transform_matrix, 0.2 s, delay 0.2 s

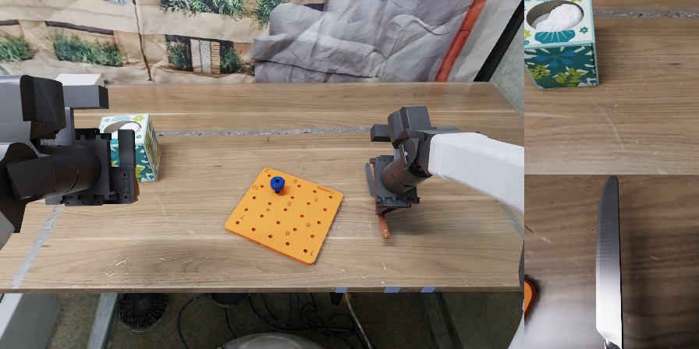R 407 -237 45, 45 0 -90, -7 -100 -4, 10. L 336 248 217, 75 -1 -66, -2 -100 0, 72. Camera -14 25 611, 69 -2 -72, -4 -100 -1
right matrix: 0.892 -0.071 0.446 0.407 -0.080 -0.997 0.001 -0.237 0.445 -0.037 -0.895 0.045; gripper: 0.010
left matrix: 0.664 -0.019 0.747 0.336 -0.015 -1.000 -0.013 0.248 0.748 -0.002 -0.664 0.217; gripper: 0.072

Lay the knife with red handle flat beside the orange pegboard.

right matrix: 0.900 0.007 0.437 0.406 -0.015 -0.999 0.048 -0.243 0.436 -0.050 -0.898 0.032; gripper: 0.000
left matrix: 0.665 -0.020 0.747 0.336 -0.015 -1.000 -0.013 0.248 0.747 -0.002 -0.665 0.217
